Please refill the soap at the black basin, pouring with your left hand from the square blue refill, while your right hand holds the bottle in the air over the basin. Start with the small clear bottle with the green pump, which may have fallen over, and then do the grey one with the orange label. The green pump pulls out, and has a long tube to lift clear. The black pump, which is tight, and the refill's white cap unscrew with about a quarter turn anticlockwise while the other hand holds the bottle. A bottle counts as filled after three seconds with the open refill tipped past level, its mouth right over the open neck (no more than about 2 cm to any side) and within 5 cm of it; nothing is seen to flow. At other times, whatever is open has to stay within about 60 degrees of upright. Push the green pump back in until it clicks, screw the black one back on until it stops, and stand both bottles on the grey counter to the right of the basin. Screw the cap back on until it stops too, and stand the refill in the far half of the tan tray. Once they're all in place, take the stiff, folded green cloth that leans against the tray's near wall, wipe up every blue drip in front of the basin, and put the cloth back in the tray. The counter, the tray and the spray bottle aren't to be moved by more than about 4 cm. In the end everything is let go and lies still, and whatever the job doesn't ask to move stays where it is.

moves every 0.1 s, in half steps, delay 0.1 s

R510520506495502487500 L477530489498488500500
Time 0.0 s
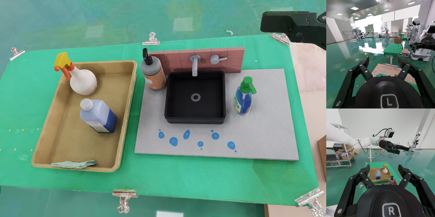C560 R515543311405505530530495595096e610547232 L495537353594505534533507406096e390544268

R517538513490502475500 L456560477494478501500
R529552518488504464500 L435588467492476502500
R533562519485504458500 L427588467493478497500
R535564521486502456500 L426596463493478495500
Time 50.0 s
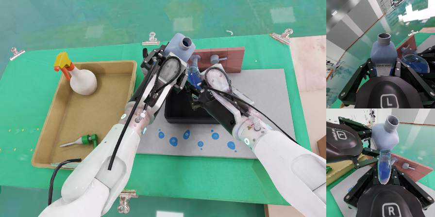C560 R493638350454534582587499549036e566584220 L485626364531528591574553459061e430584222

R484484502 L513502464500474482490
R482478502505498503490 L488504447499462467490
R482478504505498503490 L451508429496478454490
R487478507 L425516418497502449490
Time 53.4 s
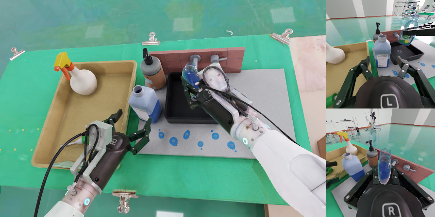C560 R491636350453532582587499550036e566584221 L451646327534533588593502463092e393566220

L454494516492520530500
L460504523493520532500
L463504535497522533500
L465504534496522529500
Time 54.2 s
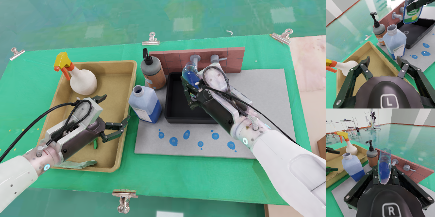C560 R491636350453532582587499550036e566584221 L435646337539557573568535436092e376545234

L462506533495524534495
L464504533493522534495
L460504531494522536492
L465504528491520533494
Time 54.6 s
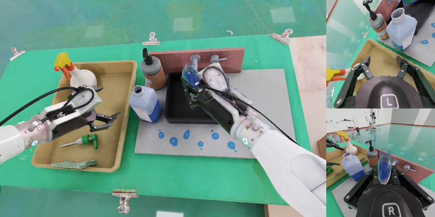C560 R491636350453532582587499550036e566584221 L428648343535569563547545424088e375535247

L462506523487520534492
L462504523487518536494
L466504514483516534492
L471504506481514533494e564422605
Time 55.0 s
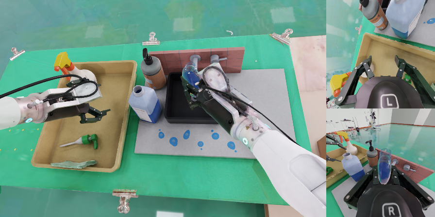C560 R491636350453532582587499550036e566584221 L421650346525582552526546415079e379522265

L471504498481508533492
L474506492479504533494
L476512477477500534492e582462576
L478510474479498533494
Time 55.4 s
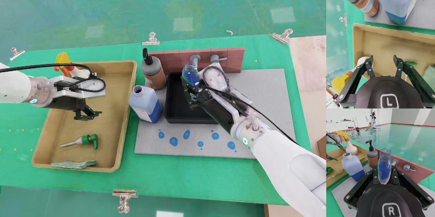C560 R491636350453532582587499550036e566584221 L414652344506593537512536407071e393510282

L480512457478496531491
L478514446478490531494
L479512443475488528492
L486512448475490524494
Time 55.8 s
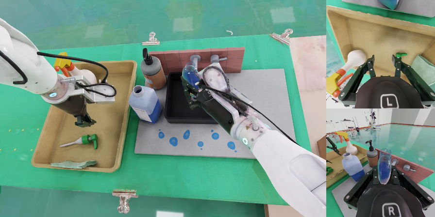C560 R491636350453532582587499550036e566584221 L409655334483596521510523403061e409509294

L494508464485490514500
L497508470486492511500
L490506472486494511500
L500508473488494509500e526532505
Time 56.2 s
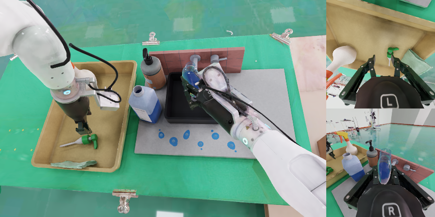C560 R491636350453532582587499550036e566584221 L406656327471595507514511402057e420513298

L496506480490494508500e519532502
L497504486493496506500
L499502488495498505500
L497502488493498506500
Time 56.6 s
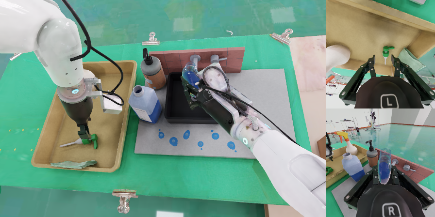C560 R491636350453532582587499550036e566584221 L406657323466594499517506402057e425518299

L499504488493498506500
L499504486493496506500
L499504488495498503500
L501502496e500514498
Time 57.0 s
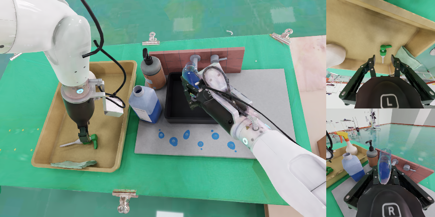C560 R491636350453532582587499550036e566584221 L405658320462592494519501402057e428522299

Le495510497
hold
hold
hold
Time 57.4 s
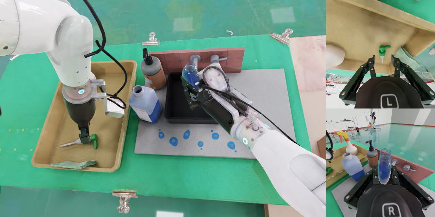C560 R491636350453532582587499550036e566584221 L405658319462592494519501402057e428524298

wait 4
L487524499
L475550497
L472556494
L479550497
L487540499
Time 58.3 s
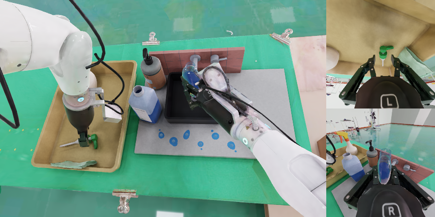C560 R491636350453532582587499550036e566584221 L400667319461592494519501402057e428531297

L495530497
L504516501500500500460
L506506501500500500460
L508502500500500498460e495504497
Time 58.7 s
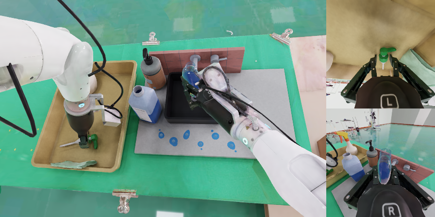C560 R491636350453532582587499550036e566584221 L397672318461592493519501402039e428536295

L506500501500500498469
L502500500500500500469
L500500500500500500469
L505500503
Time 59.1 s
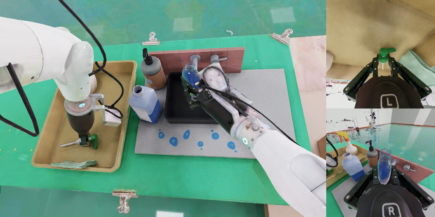C560 R491636350453532582587499550036e566584221 L398672318461592493520501402032e428537295

L505500503
hold
hold
hold
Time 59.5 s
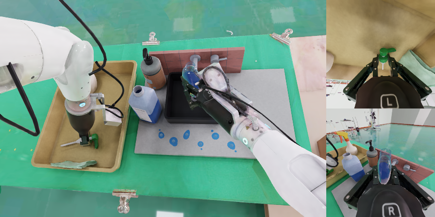C560 R491636350453532582587499550036e566584221 L398672319462592493519501402032e428536295

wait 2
L502474500
L506448501502500498490
L526418515507500484490
L549404520510500471490
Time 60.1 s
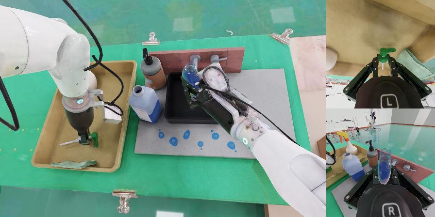C560 R491636350453532582587499550036e566584221 L401665318465593494520501402032e423529296

L569398526512498462490
L577398524513498458490
L583398523513498456490
L583398525513496458490
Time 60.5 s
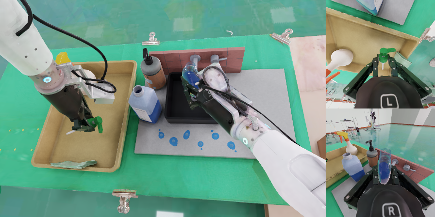C560 R491636350453532582587499550036e566584221 L416645322491600501519503402032e403508290

L585398524513494458490e417474432
L585398522513496456490e425490431
L585402522512496454490
L591404523514496454490
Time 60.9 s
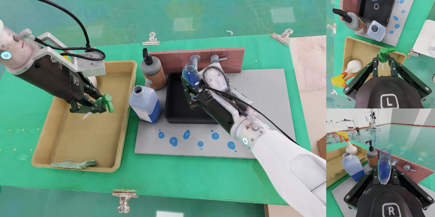C560 R491636350453532582587499550036e566584221 L434624327522597511522506403032e388503277

L593414522514496454490
L592422525514496452490
L591432523512496452490
L590436525512494452490
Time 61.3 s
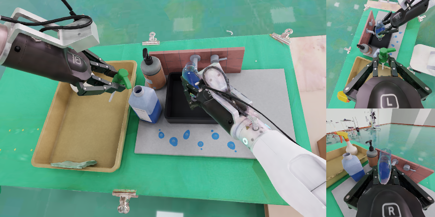C560 R491636350453532582587499550036e566584221 L454607331552583520525508403032e379506267

L592438527512494452490
L588442526512494452490
L590442525512496452490
L590442525510494451490
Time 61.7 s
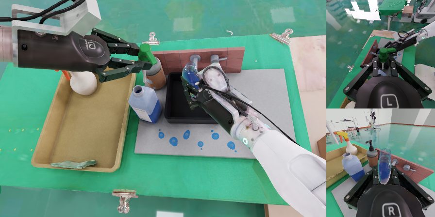C560 R491636350453532582587499550036e566584221 L474595336576558528528509404032e377516263

L590464527506496462490
L586492526503498475490
L567510524503498487490
L549520518e525538519
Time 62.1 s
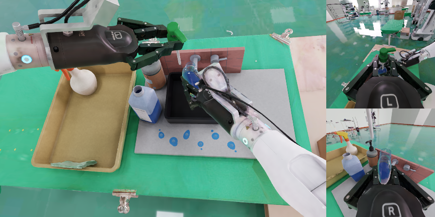C560 R491636350453532582587499550036e566584221 L491590341587538532531507405032e381527266

L523514511
L507506505
L497502503
hold
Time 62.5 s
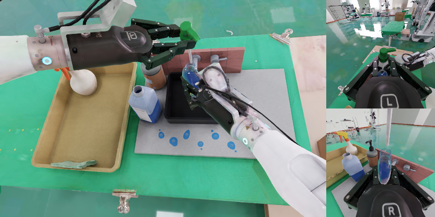C560 R491636350453532582587499550036e566584221 L496592343587537532532506406032e383532268

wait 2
L495512503
L493522506
L497532503
L502534502
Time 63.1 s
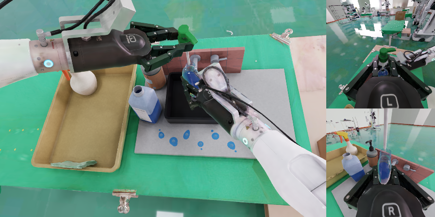C560 R491636350453532582587499550036e566584221 L495595343587537533532507406032e384534268

L503552503
L503564505
L504548501
L506540501
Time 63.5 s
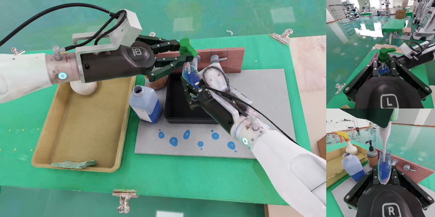C560 R491636350453532582587499550036e566584221 L494606344587537533532507406032e389540269

L503542505
L502542500
L504528501
L500528502
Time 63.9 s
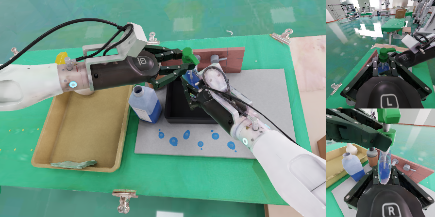C560 R491636350453532582587499550036e566584221 L495614345587536532532507406032e394546271

L500522500
R498496500 L497522503
R498496500 L497522503
L498522502
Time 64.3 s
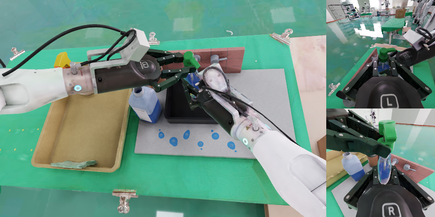C560 R491637350453532582587499550036e566584221 L495617345587536532532507406032e397549271

L498512502
L498512502
L498514502
L498518502
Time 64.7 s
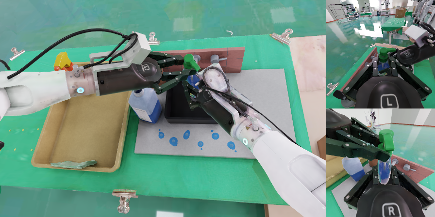C560 R491636350453532582587499550036e566584220 L495620345587536532532507406032e399551272

L500516500
L500510500
L498508500
L498506500500500502529
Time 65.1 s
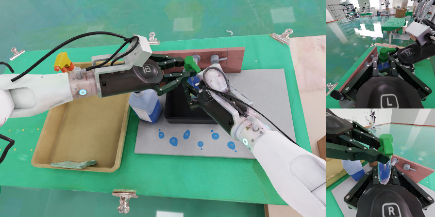C560 R491637350453532582587499550036e566584220 L495622345588536532532507406032e401552273

L498506500500500502529
L496506501498500502526
L496504499498500502509
hold
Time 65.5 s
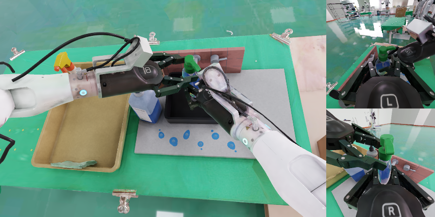C560 R491636350453532582587499550036e566584220 L495623345587537532532506406059e401552273

hold
hold
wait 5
L480488492
L458474485
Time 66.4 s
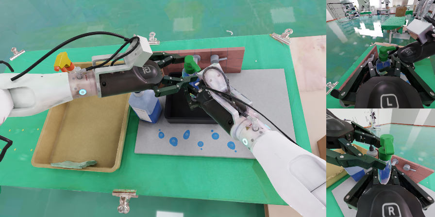C560 R491636350453532582587499550036e566584220 L494622345587537532532507405060e399551272

R523504495500502500490 L427460485497494503500
R549508489498506500490 L415446484493490506500
R584516479498510500490 L422452507483478518500
R603520473498514500490 L442460527475468526500
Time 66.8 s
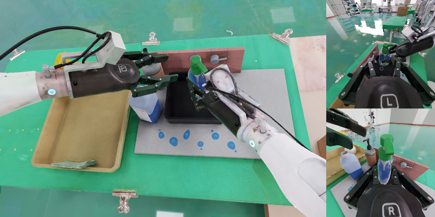C560 R497637349455532583588500548036e569583218 L481614342584542535537502407060e387540266

R620526478498514498490 L458464540474468528500
R624524487498514498490 L459470544471472527500
R629522510497516497490 L463482545467472528500
R626522523497516497490 L467488544466472532500e558372579
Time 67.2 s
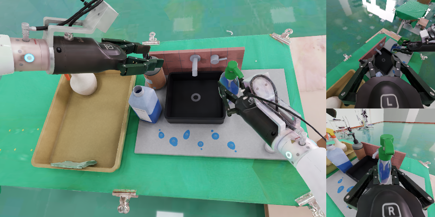C560 R520642346463534587592502538036e576581212 L472608348566564539558489419060e381516269

R620516541500514498490 L469500544469470536500e586366585
R618512554500512498490 L467508544472466539500e617364587
R602512553500510498490 L467520544478462540500e643376581
R588512548500510498490 L469528544486462538500e659406569
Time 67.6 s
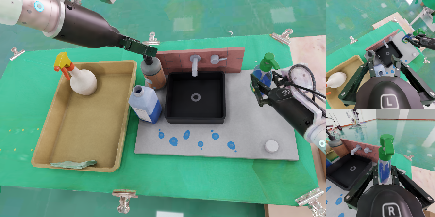C560 R544647353472537589596502529036e582578218 L466610356541584535579486440060e397494284

R554520531500506500490 L473536537483470533496
R529524518 L477536534477474528500
R504528507 L486534520478476519500
R495526505 L495528507481482515500
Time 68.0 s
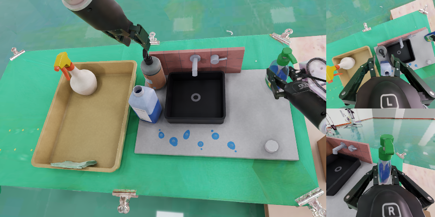C560 R555653359476537590597502525036e583576226 L459616364514595530593499462057e424487295

R491520504 L500518500489490506500
R493512504 L509508494
R494504501500500500535 L505504495
R496504499500500500535 L503502497
